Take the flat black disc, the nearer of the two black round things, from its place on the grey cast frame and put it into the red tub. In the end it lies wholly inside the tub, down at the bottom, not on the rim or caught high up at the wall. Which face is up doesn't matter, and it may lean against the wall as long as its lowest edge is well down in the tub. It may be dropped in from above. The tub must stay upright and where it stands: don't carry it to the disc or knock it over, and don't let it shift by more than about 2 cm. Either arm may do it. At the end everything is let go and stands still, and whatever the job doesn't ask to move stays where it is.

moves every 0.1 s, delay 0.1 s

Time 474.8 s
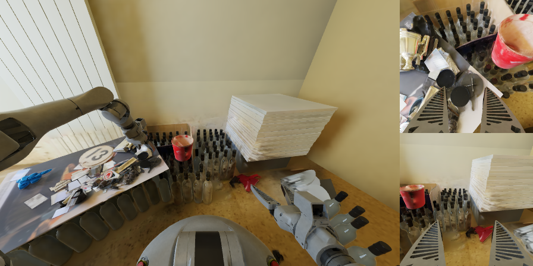C529 R571609329500534594600500500119e550560169 L410616400499591541599508486088e391520294 E500530

L489520485498499501500e495498493
L489522485e496498494
L495503497500499500500
L496505498
L497510496
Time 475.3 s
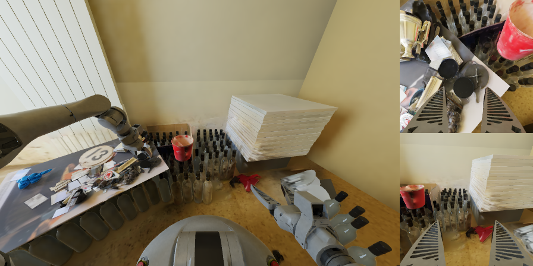C529 R571609329500534594600500500119e550560169 L406623394497592538599508487090e388520291 E500530

L497513495
L496512495499500501500
L497511496
L497509497e502496502
L498508497e502495502
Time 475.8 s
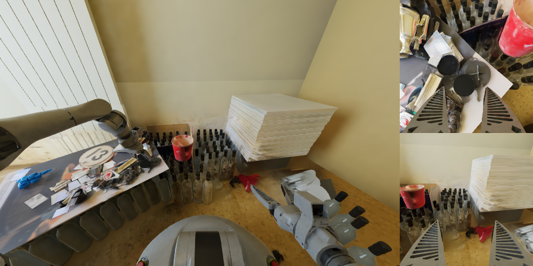C529 R571609329500534594600500500119e550560169 L405628392496593536599509487090e388521290 E500530

L498497504501499500500
L499500502
L499504499
L500504499
L500503499
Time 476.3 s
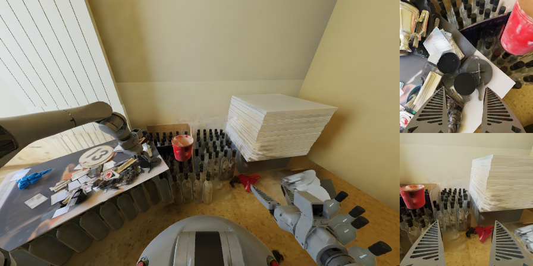C529 R571609329500534594600500500119e550560169 L404629392496593537599509488090e388520291 E500530

L500503498
L500503499
L500502499
L500502499
L500502499
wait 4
L499512504
L498521508
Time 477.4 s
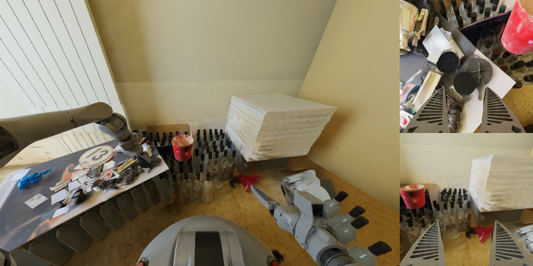C529 R571609329500534594600500500119e550560169 L404631392496593536599509488090e388520291 E500530

L498523508
L499516506
L499513505
L499511505
L500510504
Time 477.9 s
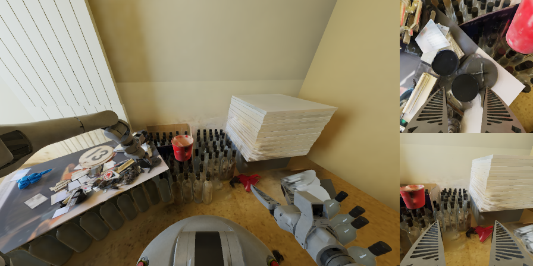C529 R571609329500534594600500500119e550560169 L403639395496593536599509488090e391523295 E500530

L500508503
L499507503
L499506503
L499505502
L499505502
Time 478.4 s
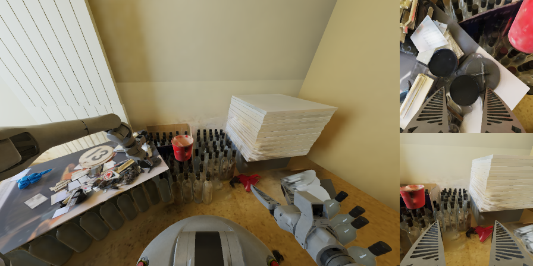C529 R571609329500534594600500500119e550560169 L403643396496593536599509488090e392525296 E500530

L499506503
L499504502
L499502501
hold
hold
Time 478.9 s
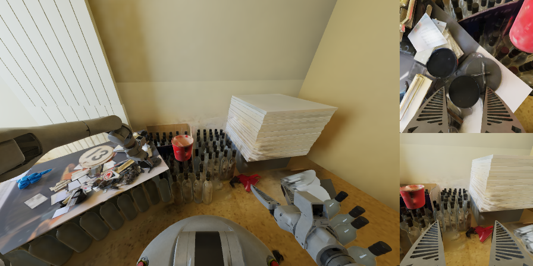C529 R571609329500534594600500500119e550560169 L403644397496593536599509488090e392526297 E500530

hold
L499500501500500500495
L500500501500500500495
L500500500500500500490
L499500500500500500490
L499500500500500500490
L500500500500500500490
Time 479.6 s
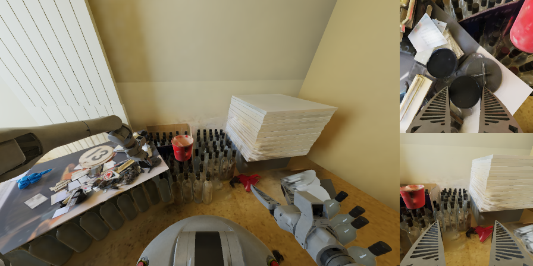C529 R571609329500534594600500500119e550560169 L403644397496593536599509488074e393526297 E500530

L500500500500500500490
L500500500500500500495
L500500500499500500495
L500500500499500500495
L500500500500500500505
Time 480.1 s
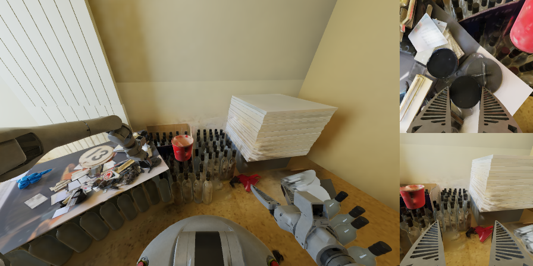C529 R571609329500534594600500500119e550560169 L403644397496593536599508488071e393526297 E500530

hold
hold
hold
hold
L500496499
L501491498
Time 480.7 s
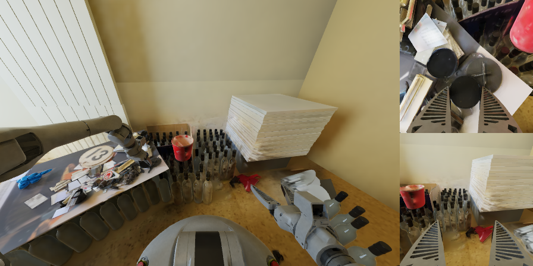C529 R571609329500534594600500500119e550560169 L403644397496593536599509488071e393525297 E500530

L503482496
L503475495
L506466500
L509459505
L516458512502502499500
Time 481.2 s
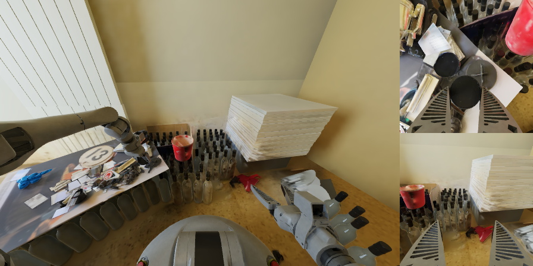C529 R571609329500534594600500500119e550560169 L404633396496593536599509489071e391521295 E500530

L520460515503502499500
L524464517503502498500
L526466519503502497500
L527468520504502497500
L528469520505503497500
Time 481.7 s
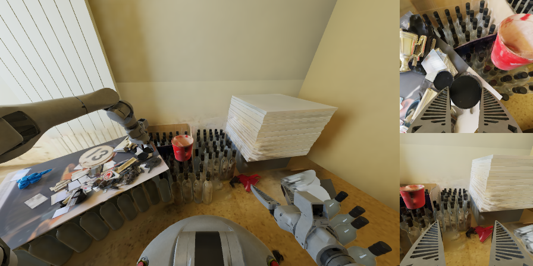C529 R571609329500534594600500500119e550560169 L414616404499591541599507486071e394515298 E500530

L518481512503502498500e505489504
L508492504e503492502
L504493504
L505496502
L504498501
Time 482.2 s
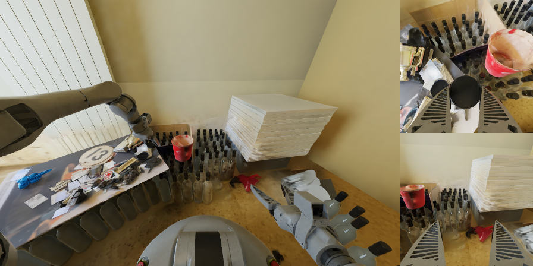C529 R571609329500534594600500500119e550560169 L419610408501590544599506484071e396512299 E500530

L503498501
L502498501
hold
hold
hold
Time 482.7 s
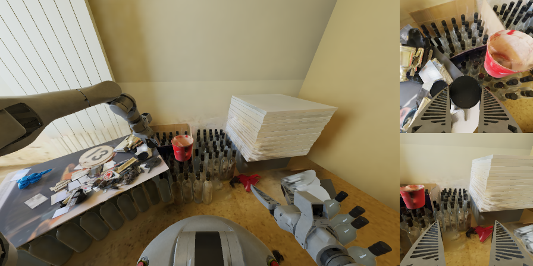C529 R571609329500534594600500500119e550560169 L420609408502590544599506484071e396512299 E500530

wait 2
L514499507501501499500
L527497515503502498500
L532497518504502498500
L530500517504502498500
L531500517504502498500
L532501517503502499500
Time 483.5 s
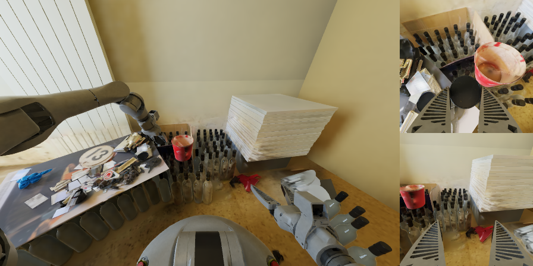C529 R571609329500534594600500500119e550560169 L433607416507587549598502482071e400513303 E500530

L532502517503502499500
L532502518504502498500
L531503518504502498500
L530508518504502499500
L530512518504503499500
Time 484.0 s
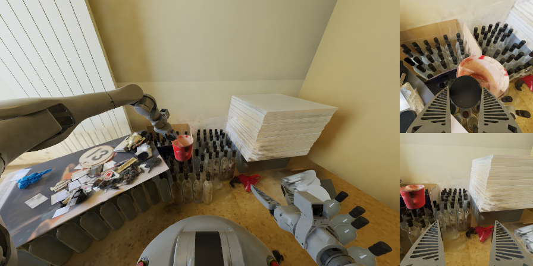C529 R571609329500534594600500500119e550560169 L450606425512583555598500478071e406515309 E500530

L529514518503503499500
L524522516502502499500
L520529514502501499500
L516531512
L510522507
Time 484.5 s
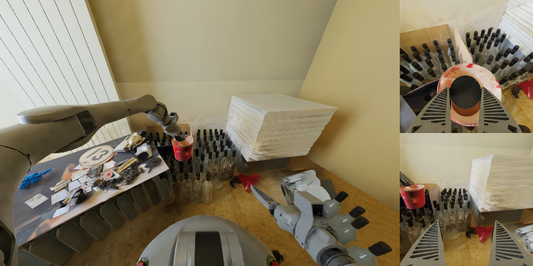C529 R571609329500534594600500500119e550560169 L463614434516579559597498475071e413520314 E500530

L505519504e506514504
L501520504e504515503
L501526499
L500521500
L500515502
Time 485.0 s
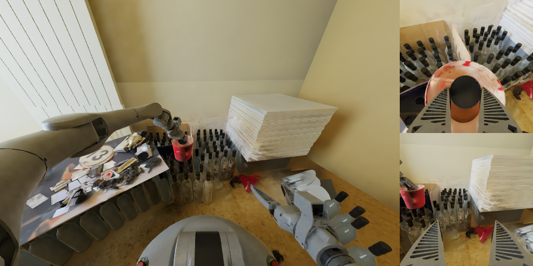C529 R571609329500534594600500500119e550560169 L466622437517579559597498475071e418525317 E500530

L499513501
L499511501
L498510501
L499509501
L499509501
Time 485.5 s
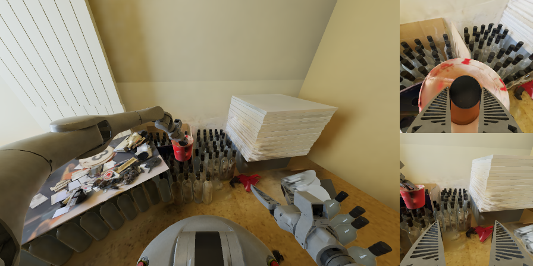C529 R571609329500534594600500500119e550560169 L466626438517579558597498475071e420527318 E500530

L498509500
L498508500
L498506500
L498504500
L497504500
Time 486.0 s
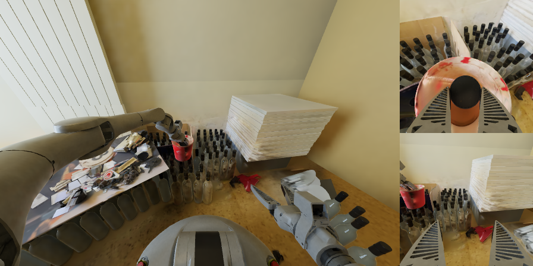C529 R571609329500534594600500500119e550560169 L467628438517579558597498475071e421528319 E500530

L497504500
L498503500
hold
L499500500501501500523
L500499500501501500523
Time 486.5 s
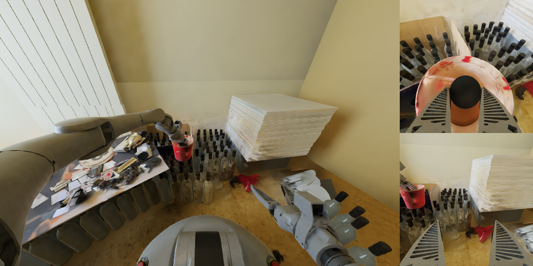C529 R571609329500534594600500500119e550560169 L466629438516579559597499475075e421528319 E500530

L499499499500500500514
L500497499
L499487497
L499478494
L497461490
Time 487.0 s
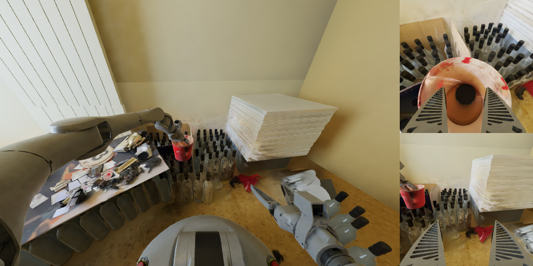C529 R571609329500534594600500500119e550560169 L466626437516579559597499475093e418527317 E500530

L496449486
L494444483
L492446480
L494467487e485495490
L497488496e494503497
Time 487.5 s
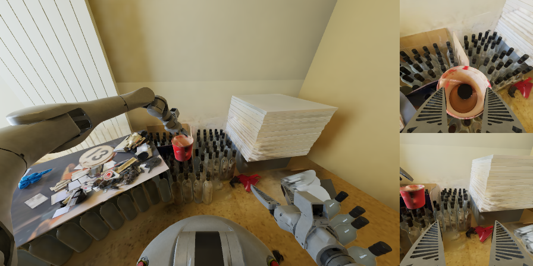C529 R571609329500534594600500500119e550560169 L464602430517579559597498475093e410519312 E500530

L498507495
L498504497
L499501499
L498501499
hold
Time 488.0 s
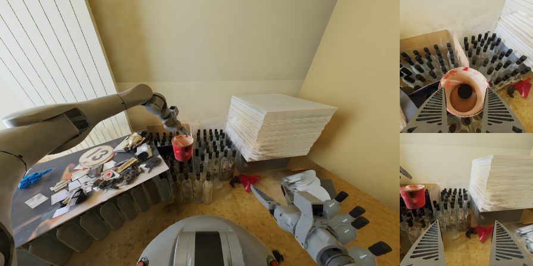C529 R571609329500534594600500500119e550560169 L464601429517579559597498475093e408519311 E500530

hold
hold
hold
hold
hold
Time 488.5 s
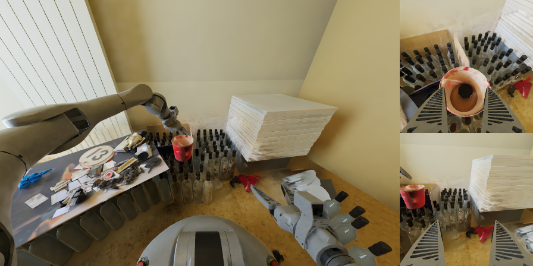C529 R571609329500534594600500500119e550560169 L464601429517579559597499475093e408519311 E500530

hold
hold
hold
hold
hold
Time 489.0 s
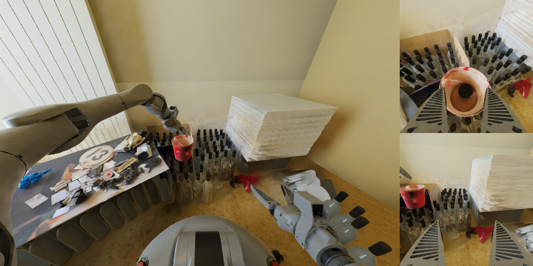C529 R571609329500534594600500500119e550560169 L464601429517579559597499475093e408519311 E500530

hold
hold
hold
hold
hold
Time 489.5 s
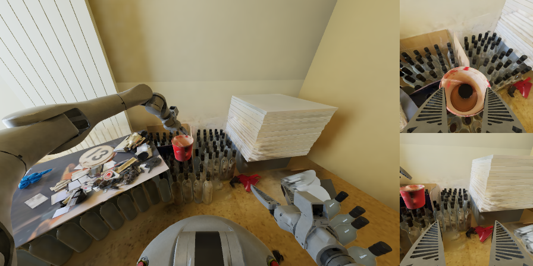C529 R571609329500534594600500500119e550560169 L464601429517579559597499475093e408519311 E500530

done
